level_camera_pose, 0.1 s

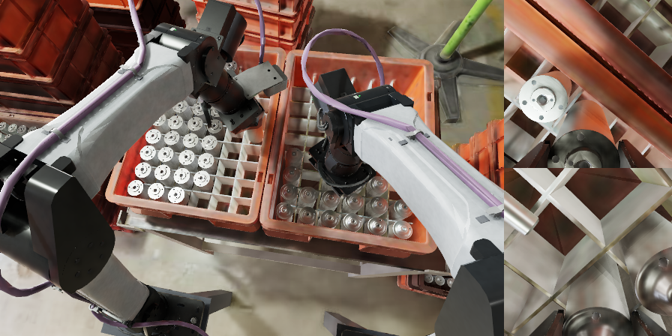R 105 579 192, 0 100 0, 57 0 -82, 34. L -52 528 307, 32 94 13, 50 -5 -87, 34. Camera 666, -9 93 35, 100 10 0
R526645298500600500557500418034 L487632327532594513550495413034

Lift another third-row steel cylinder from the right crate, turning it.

R526643299499600503556503417018 L486634327530595510550494414018
